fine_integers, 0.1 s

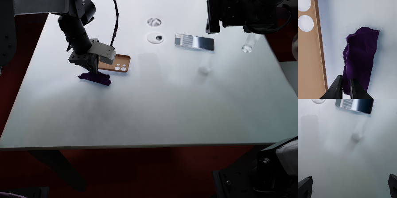R 299 -239 263, 47 -1 -88, -1 -100 1, 88. L 401 109 27, -12 -21 -97, -96 27 6, 9. Camera -88 3 566, 55 -10 -83, -10 -99 5
29897,-23936,26305,30403,-69,7632,8839,40102,10944,2704,17731,-23118,1430,867

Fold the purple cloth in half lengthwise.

29905,-23950,26315,30384,-73,7636,8957,39760,10893,3501,17848,-23390,1858,0
